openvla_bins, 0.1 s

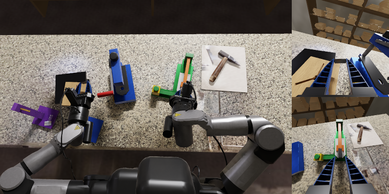R 181 -18 937, 18 -48 86, 98 19 -9, 31. L -317 -65 995, -2 -85 53, 95 -18 -25, 39. Camera 1083, -4 -28 -96

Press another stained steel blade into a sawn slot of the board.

128 128 128 128 128 128 81 118 132 127 130 117 120 86
